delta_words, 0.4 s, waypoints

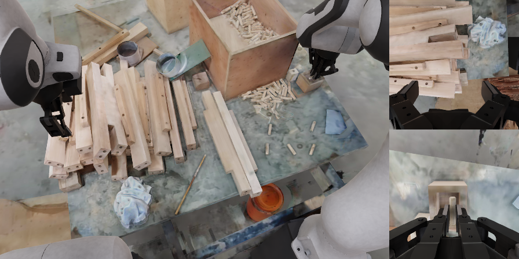R 418 809 681, 0 100 0, 43 0 -90, 8. L -297 567 356, -1 100 2, 18 2 -98, 85. Camera 882, -1 87 49, 100 1 0

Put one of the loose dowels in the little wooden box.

R down 2 tipaway 0 open 11
